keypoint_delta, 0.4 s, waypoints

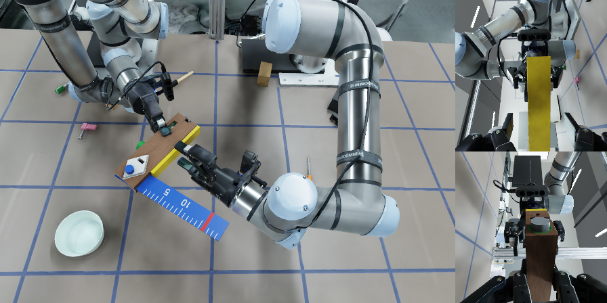R -123 579 382, 55 -1 -84, 1 -100 3, 31. L -86 578 331, -81 0 58, -2 100 -2, 69. Camera 803, 4 86 51, 100 -5 0

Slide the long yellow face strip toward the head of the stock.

R500500500500469501499531499 L520492485500519501501482501
